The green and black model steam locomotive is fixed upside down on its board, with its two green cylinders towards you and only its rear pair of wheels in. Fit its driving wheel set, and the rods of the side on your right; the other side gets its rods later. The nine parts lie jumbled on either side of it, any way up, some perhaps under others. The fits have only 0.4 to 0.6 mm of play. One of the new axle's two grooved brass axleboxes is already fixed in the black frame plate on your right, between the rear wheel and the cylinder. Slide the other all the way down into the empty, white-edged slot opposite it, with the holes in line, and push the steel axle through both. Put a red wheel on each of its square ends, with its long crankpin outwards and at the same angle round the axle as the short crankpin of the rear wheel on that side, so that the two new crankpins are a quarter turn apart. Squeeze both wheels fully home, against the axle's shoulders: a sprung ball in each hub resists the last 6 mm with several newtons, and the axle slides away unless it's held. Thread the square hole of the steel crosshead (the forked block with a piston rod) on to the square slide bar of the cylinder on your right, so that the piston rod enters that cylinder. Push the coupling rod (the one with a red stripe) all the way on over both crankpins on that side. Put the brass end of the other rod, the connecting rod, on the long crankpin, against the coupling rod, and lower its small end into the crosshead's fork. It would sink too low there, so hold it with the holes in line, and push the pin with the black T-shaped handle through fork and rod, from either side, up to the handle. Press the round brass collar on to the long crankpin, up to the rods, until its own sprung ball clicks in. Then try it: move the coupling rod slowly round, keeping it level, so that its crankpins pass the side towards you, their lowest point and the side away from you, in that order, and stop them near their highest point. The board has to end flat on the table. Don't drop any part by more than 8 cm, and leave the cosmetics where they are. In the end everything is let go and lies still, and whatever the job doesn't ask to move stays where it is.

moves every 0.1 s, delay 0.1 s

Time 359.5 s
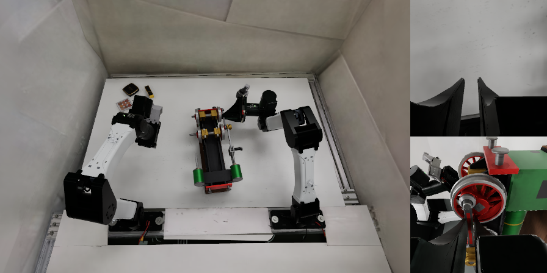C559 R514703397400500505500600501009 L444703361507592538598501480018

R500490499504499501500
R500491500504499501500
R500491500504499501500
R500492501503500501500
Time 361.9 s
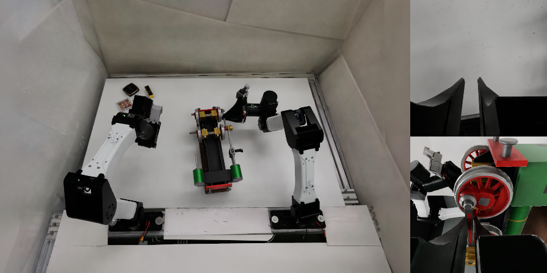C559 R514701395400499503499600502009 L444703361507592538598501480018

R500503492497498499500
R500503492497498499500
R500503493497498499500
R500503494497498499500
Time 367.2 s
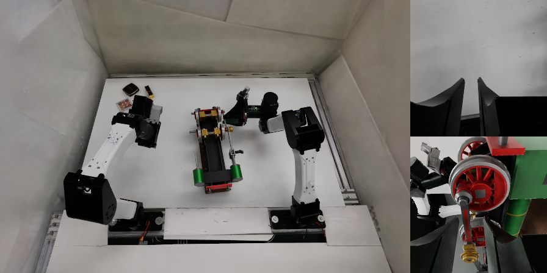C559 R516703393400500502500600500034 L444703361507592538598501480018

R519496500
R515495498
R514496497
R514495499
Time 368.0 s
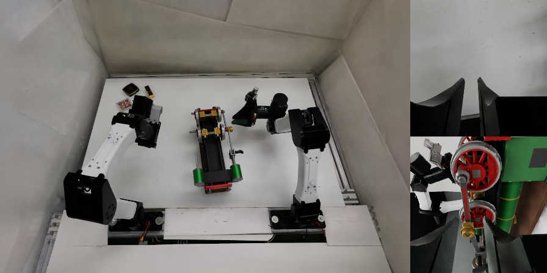C559 R525703393400500502500600500034 L444703361507592538598501480018

R508495500
R505495500
R503495500
R503495500
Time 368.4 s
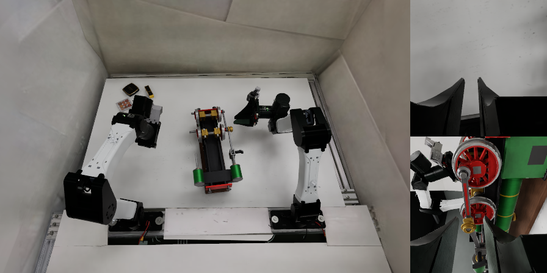C559 R527703393400499502499600500034 L444703361507592538598501480018

R503495500
R503496501
R502495501
R501495501
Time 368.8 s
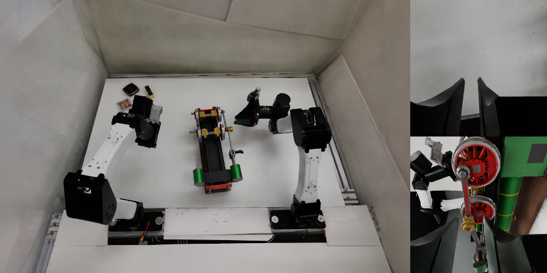C559 R527703393400500502499600499034 L444703361507592538598501480018

R500496500
R500496500
R500496500
R500496500
R500496500
R500496500
R500498500
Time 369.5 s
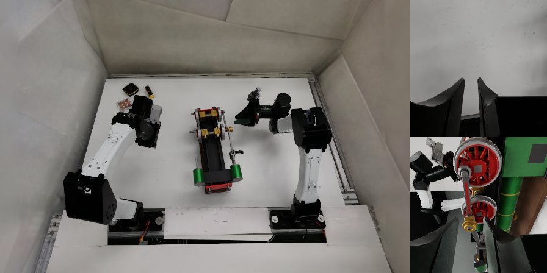C559 R528702393400499502499600500034 L444703361507592538598501480018

hold
hold
hold
R507501489499503497473
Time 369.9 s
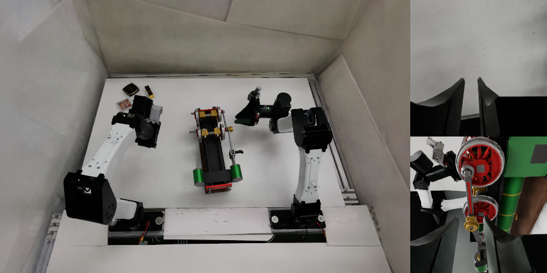C559 R528702393400499502499600500034 L444703361507592538598501480018

R514501477499505495473
R520503461499506493481
R522506454502507491500
R520517444500505491500
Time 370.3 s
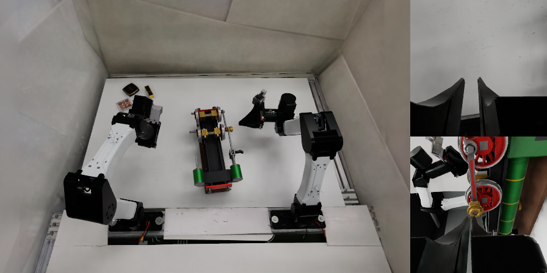C559 R533698384400504507504600500004 L444703361507592538598501480018

R517526435497504490500
R512528440496502492500
R507525448496500493500
R502520463498499495500
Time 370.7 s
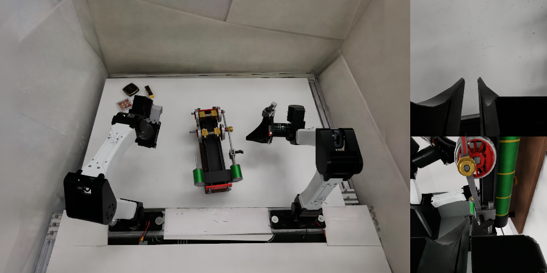C559 R538702366401511510511599499004 L444703361507592538598501480018

R500516471498499496500
R495513479498499497500
R490510485
R490507492
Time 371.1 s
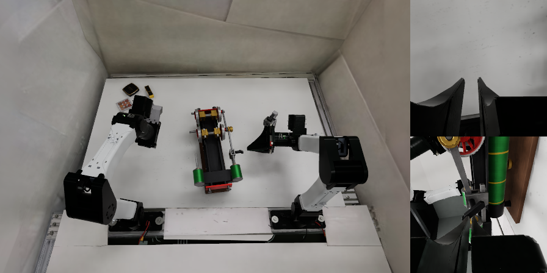C559 R538704359402515511515599497004 L444703361507592538598501480018

R491505497
R494502500
R496502500
R496503499
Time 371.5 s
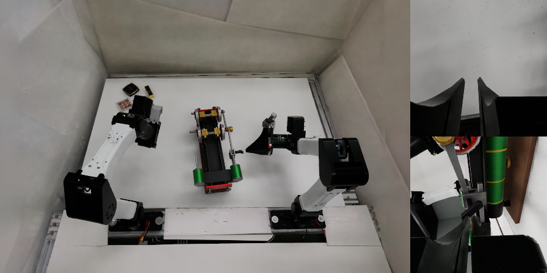C559 R537705358402515511515599498004 L444703361507592538598501480018

R496503498
R497504498
R498504498
R499504499
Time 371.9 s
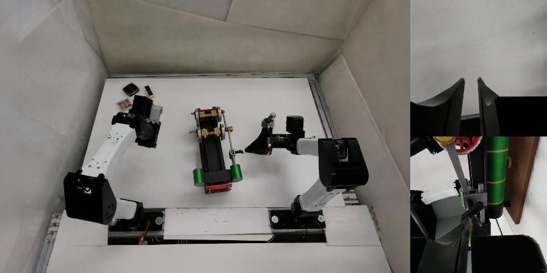C559 R536705358402515510515599499004 L444703361507592538598501480018

R500503500
R500503500
R500503500
hold
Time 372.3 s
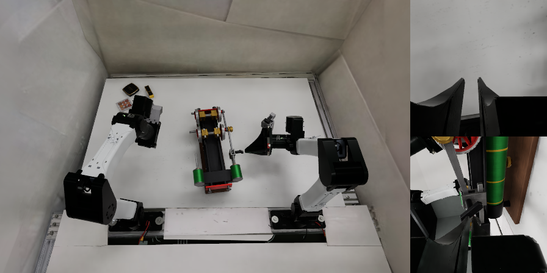C559 R536705358402515510515599498004 L444703361507592538598501480018

hold
hold
hold
R497500500
R495500500
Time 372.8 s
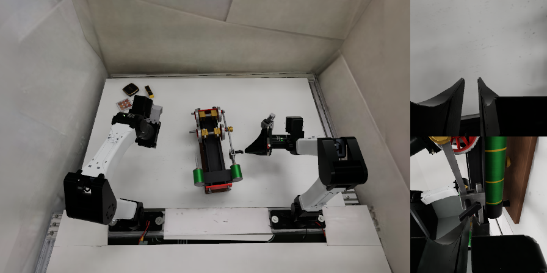C559 R536706358402516510515599498004 L444703361507592538598501480018

R494501499
R494500500
R495500501
R495499502
